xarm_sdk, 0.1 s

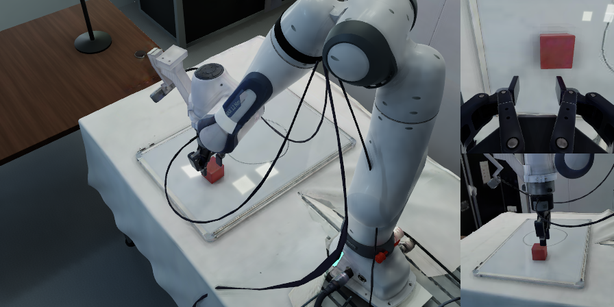R 423 153 103, 1 2 -100, 4 -100 -2, 52. Camera -286 639 1136, 52 -41 -75, -61 -79 0
arm.set_servo_cartesian([422.7, 153.4, 103.2, -179.1, -0.4, 2.5])
arm.set_gripper_position(505)

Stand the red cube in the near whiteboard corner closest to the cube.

arm.set_servo_cartesian([437.0, 141.6, 107.3, -179.8, 0.4, 2.3])
arm.set_gripper_position(847)
